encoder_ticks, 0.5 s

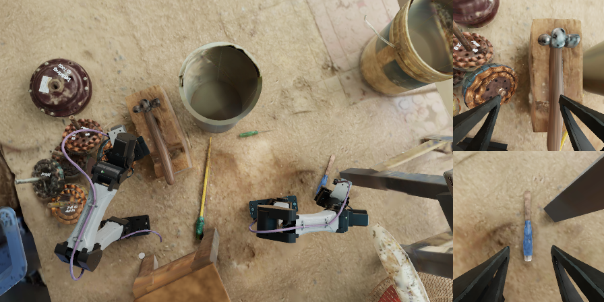R joints -99 68 38 -48 -28 -67, 44 -531 110, 43 -26 -86, -50 -87 1, 60. L joints -26 83 74 -59 -14 -38, 311 200 216, 43 5 -90, 23 -97 6, 89. Camera 194 -124 1305, 5 -2 -100, -13 -99 1
917,2826,2486,1502,1731,1291,60,1748,2991,2892,1375,1893,1615,89

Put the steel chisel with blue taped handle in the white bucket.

911,2827,2475,1500,1707,1279,58,1752,2981,2902,1375,1895,1619,90
